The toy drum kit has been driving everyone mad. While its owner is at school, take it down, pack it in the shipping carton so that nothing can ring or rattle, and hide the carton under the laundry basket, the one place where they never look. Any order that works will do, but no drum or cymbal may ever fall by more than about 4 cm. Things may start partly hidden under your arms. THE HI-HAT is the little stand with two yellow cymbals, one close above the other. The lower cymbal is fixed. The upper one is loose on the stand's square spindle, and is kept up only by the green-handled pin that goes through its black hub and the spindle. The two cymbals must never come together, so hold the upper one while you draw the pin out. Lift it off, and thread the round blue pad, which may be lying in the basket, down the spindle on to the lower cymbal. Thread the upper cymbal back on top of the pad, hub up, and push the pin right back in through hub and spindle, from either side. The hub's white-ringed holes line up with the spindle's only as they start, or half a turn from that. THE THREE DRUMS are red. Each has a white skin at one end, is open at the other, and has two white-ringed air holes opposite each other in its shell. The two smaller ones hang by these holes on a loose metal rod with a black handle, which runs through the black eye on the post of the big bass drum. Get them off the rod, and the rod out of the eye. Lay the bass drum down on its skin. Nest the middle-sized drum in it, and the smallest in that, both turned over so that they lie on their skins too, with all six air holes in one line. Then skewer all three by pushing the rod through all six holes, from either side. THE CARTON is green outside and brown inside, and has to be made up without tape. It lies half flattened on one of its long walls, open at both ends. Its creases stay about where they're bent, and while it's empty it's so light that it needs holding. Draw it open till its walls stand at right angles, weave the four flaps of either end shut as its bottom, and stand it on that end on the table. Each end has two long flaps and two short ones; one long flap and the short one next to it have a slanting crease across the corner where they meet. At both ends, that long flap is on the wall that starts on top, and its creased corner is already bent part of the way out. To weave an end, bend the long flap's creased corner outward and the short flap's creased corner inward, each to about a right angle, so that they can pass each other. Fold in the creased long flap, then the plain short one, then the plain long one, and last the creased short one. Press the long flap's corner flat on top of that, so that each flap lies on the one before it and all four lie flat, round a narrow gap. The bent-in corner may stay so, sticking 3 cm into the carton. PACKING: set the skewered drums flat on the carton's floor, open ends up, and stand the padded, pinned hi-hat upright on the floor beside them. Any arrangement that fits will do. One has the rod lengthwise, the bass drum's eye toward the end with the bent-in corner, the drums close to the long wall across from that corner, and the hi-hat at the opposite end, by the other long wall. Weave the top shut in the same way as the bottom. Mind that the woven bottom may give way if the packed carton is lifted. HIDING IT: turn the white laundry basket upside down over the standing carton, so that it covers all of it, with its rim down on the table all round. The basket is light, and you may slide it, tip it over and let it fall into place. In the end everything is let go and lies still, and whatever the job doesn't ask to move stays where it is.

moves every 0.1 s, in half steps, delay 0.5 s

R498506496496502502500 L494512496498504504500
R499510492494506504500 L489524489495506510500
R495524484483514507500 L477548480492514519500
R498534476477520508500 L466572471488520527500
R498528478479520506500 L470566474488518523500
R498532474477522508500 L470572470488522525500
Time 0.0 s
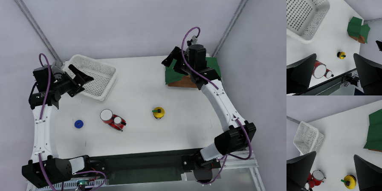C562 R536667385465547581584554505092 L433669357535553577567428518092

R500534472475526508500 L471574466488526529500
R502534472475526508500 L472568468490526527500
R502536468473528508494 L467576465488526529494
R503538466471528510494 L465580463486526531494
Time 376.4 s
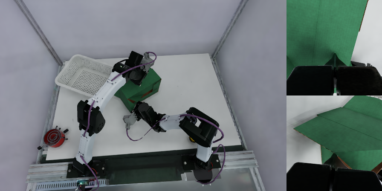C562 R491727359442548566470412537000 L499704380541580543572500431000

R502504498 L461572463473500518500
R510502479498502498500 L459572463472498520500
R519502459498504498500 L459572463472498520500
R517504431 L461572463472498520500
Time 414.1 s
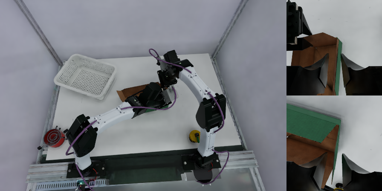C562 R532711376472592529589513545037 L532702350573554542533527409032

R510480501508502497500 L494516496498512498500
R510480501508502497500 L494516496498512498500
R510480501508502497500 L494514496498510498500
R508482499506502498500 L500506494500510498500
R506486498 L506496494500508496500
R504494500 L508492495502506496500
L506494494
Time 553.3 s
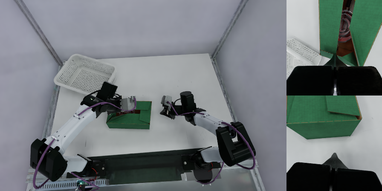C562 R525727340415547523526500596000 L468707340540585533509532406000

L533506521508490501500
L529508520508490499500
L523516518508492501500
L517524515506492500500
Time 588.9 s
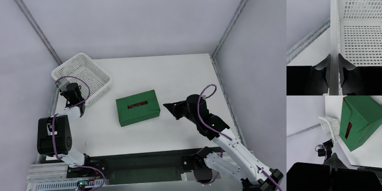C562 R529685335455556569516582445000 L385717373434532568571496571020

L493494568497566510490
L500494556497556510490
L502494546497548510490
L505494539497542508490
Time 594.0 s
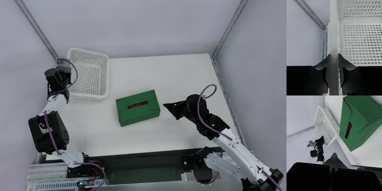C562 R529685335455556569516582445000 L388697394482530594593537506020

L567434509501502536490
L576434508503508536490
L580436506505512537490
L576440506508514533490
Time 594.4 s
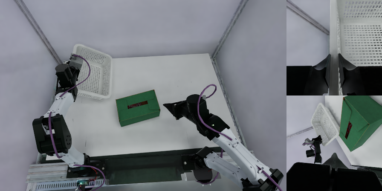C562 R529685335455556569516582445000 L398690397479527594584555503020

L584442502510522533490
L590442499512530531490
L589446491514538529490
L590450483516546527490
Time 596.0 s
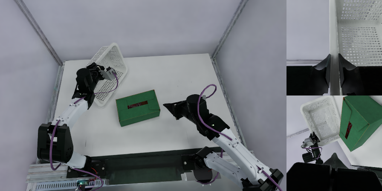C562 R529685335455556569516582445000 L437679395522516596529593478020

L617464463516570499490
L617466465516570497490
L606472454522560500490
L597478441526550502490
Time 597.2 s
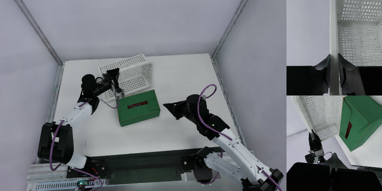C562 R529685335455556569516582445000 L472678380579505561503599489020

R419508532505514508500 L521508439524500504490
R419498536507514511500 L519508441524500504490
R442488530509512511500 L513502457516500501490
R453494535507512511500 L513506455518500501490
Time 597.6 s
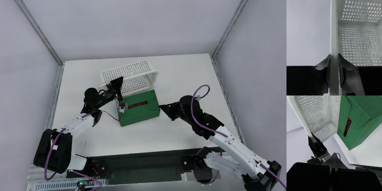C562 R521688334453558567521580444000 L477679367581498558497600508019

R465496537507510511500 L514508453518500501490
R463500539507508509500 L514510447520500502490
R470502530506506506500 L511504459516500501490
R478496524506506506500 L509502467514500499490
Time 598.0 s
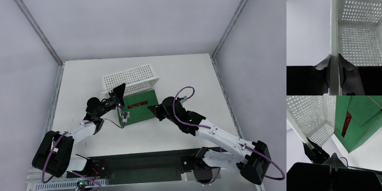C562 R508695336455561566522579442000 L480681359582493557493597521019

R487488519506506506500 L508502471512500499490
R489486519506506506500 L508502471512500497490
R491492515504506506500 L508500475512500497490
R493496514504504504500 L508498477510500497490
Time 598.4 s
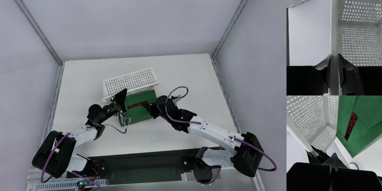C562 R503697341456559567520580443000 L482684353582491556490595531019

R493496512502504504500 L508496479510500497490
R495496510 L506496478510500497490
R495496508 L506496478510500497490
R498492506 L503492482506500496490
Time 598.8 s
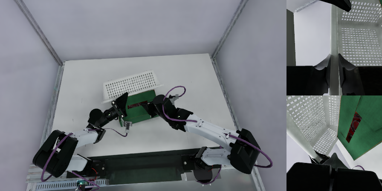C562 R501698343455558568519580444000 L483685349582489556488592536019

R498492506 L503490488504500494490
R498492506 L501488492502500494490
R498492506 L501488492502500494490
R500492506 L501488492503500492490
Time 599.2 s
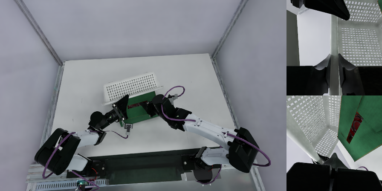C562 R500698343455558568518581444000 L484687346583488555486591540019

R500492506 L501488492503500492490
R498492506 L501488492502500494490
R500492506 L500486494500502494490
R500492506 L500486494500502494490
R500492506 L500486494500502494490
R500494506 L500486494500500494490
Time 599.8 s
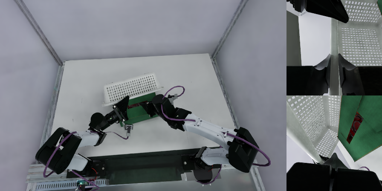C562 R500698343455558568518581444000 L484687345583488555486590542019

R500494506 L500486494500500494490
R500494506 L500486494500500494490
R500494506 L500486494500502494490
R500494506 L500486494500502494490
R500496504 L500486494500502494490
R500496504 L500486494500500494490
R500498504 L500486494500500494490
R502498504 L500486494502500494490
R502498504 L500486494502500494490
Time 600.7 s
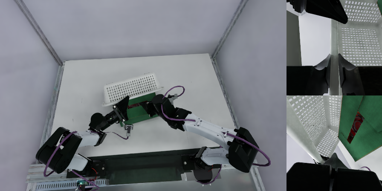C562 R499698344455557568518581444000 L484687345583488555486590542019

R502498504 L500486494502500494490
R502498504 L500486494502500494490
R500498504 L500486494500500494490
L498486494502500494490
R502498504 L498488494502502494490
R502498504 L498488494502502494490
R502498504 L498486494502502494490
R502496504 L500486496
R502498502 L500486496
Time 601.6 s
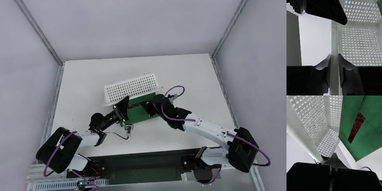C562 R499698344455557568517581444000 L484687345582488555486590542019

R504498504502502502508 L503488492502504494508
R506498504 L505492488502508494500
R510498505 L511496485502512494500
R512500503 L513498481502514494500
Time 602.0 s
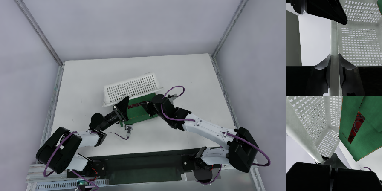C562 R499698344455557568517581444000 L484687345582487555486590542019

R512502501 L518500479500518496500
R510502497 L516498479500516496500
R508502495 L518500477500518496500
R509502493 L520502477500518496500
R509502493 L520502477500518496500
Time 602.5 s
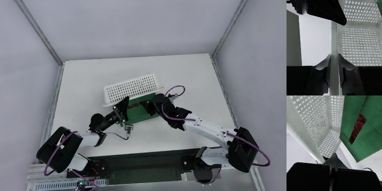C562 R500697345455556569516582444000 L484688345583487555486590542019

R509502491 L518502479498516496500
R507502488 L515500481498516496500
R505502488 L513498483498514496500
R505502488 L511498485498512496500
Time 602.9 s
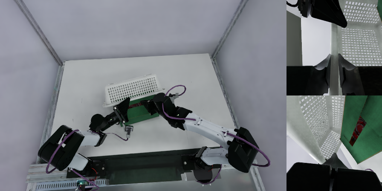C562 R501697346456556570515582444000 L485688343585486552488589543019

R505504488 L509498487498510496500
R505504488 L509496489498508498500
R505504488 L509496489498508498500
R505504488 L507496488498508498500
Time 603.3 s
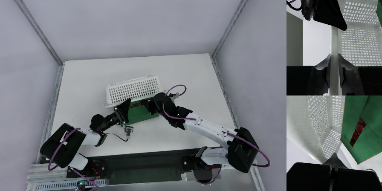C562 R501697346456556570515582444000 L487689342586486549490589544019

R505504488 L507496488498508498500
R505504488 L507496488498508498500
R505508490 L509496489498508498500
R502508494 L507496488498508498500
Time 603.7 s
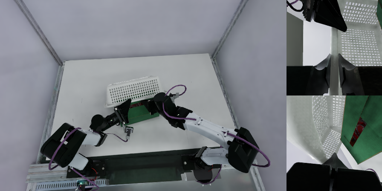C562 R501697346456556570515582444000 L487689342587486548490589544019

R500508496 L507496490498508498500
R500508498 L507496490498508498500
R500508498 L507496490498506498500
R500508498 L505496492498506496500
R502508498 L505496492498506496500
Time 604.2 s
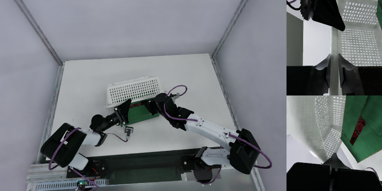C562 R502696345455555570515582445000 L487689342587486547491589544019

R502508498 L505496492498506498500
R502508498 L505496492
R502508498 L505496492
R502506498 L504496494
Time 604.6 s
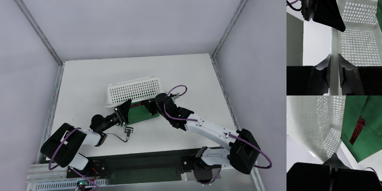C562 R502696345454555570515582445000 L487689342587486547491589544019

R500506498 L504496494
L504496494
L502494496
L502494496
L502494496
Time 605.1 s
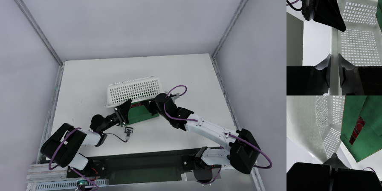C562 R502697345454556569516582445000 L487689341588486546491590543019

L502494496
L502494496
L502494496
R500502500500500498490 L502494496500502498514
L502496498500502498511
L500496500500500498508
L498498504
L496498506
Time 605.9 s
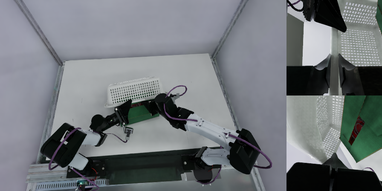C562 R502697345455556569516582445000 L488689341588486545492590543019

L496498506
L496498506500496498513
L496498506502496498513
L496498506502496498510
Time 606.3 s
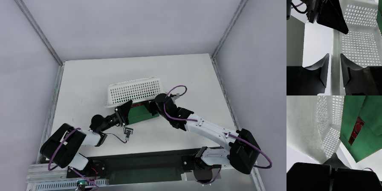C562 R502697345455556569516582445000 L488689340589486543493590543031

L496498506
L495500508
L495502508
L495502508500494500508
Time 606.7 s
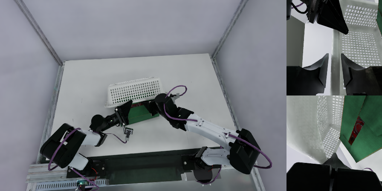C562 R502697345455556569516582445000 L488689340589486543494590543038

L495502508500494500508
L495502508500494500506
L495502510500494500500
L495502510500494500500
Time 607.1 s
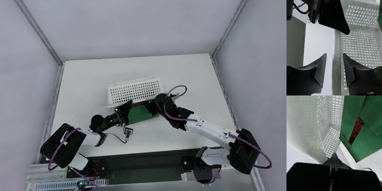C562 R502697345455556569516582445000 L489688339590485542494590544043

L495502510500494500500
L502506502496498500500
L510510497492500499500
L525512484480508496500
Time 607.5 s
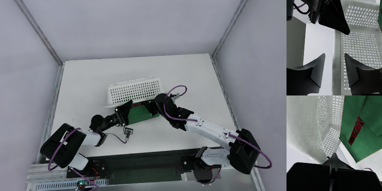C562 R502697345455556570516582445000 L489688339590485542494590544050

L536514475470514496500
L536492469460516495500
L530468470454516492500
L515442485452510492500
L508430505452504492500
L505440518452500496500
L498454528450496498500
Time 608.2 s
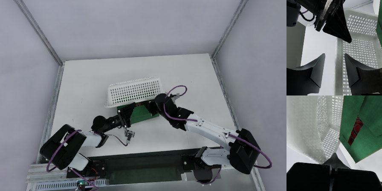C562 R502698345455556569516582445000 L493689335592486536499592539050

L491460535450494500500
L483454539452492498500
L483468537462490499500
L473464542464486499513
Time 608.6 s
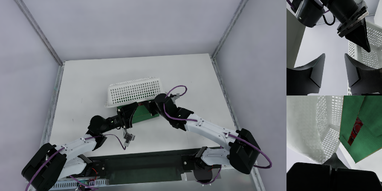C562 R502698345455556569517582445000 L496675330594483530509596526050

L466464550466484497513
L456446557464480495510
L462452545474482494500
L452458544474480494510
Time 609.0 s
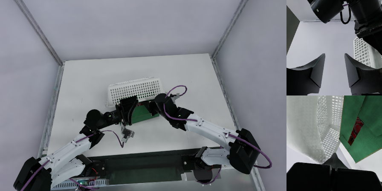C562 R502697345455556570516582445000 L495664331594485532512599510050

L444468550474478494510
L431464559474474494507
R500502498 L421462558479472492508
R500502496 L416472554481472490508
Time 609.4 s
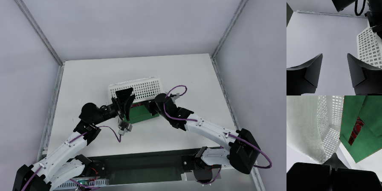C562 R502697345455556570516582445000 L491656336592488538514599499062

R502504496 L412482553483470491506
R502504496 L437490539486478493500
R507512488502502502500 L437486537488480493507
R508520481506500502500 L431482537488478493507
